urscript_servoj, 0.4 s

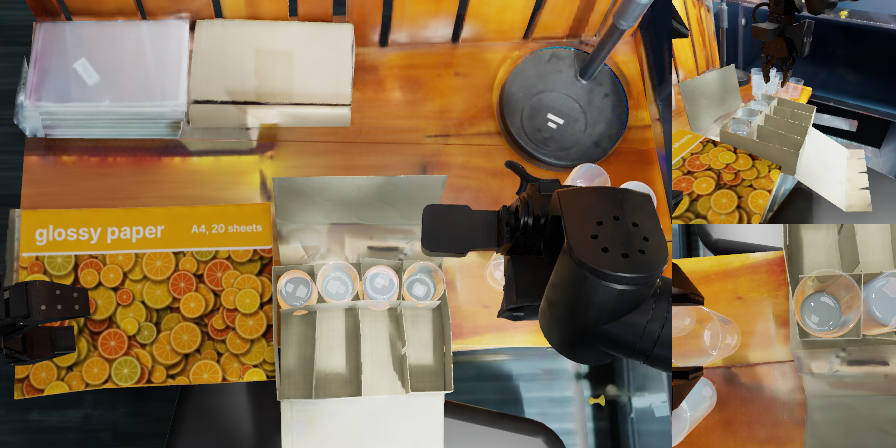R joints -36 -40 81 -109 19 65 61, 342 -157 71, 0 1 -100, 100 4 0, 45. L joints -24 91 -76 -101 -56 -41 34, 225 286 191, 19 -88 -44, -27 38 -88, 105. Camera 156 39 990, 23 2 -97, 9 -100 0
servoj([-0.6337, -0.6957, 1.4058, -1.9101, 0.3264, 1.1414, 1.0680]) # right
rq_move(146) # right
servoj([-0.4173, 1.5806, -1.3321, -1.7654, -0.9811, -0.7113, 0.6012]) # left
rq_move(0) # left

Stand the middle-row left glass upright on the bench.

servoj([-0.6304, -0.6904, 1.4018, -1.9086, 0.3248, 1.1514, 1.0658]) # right
rq_move(110) # right
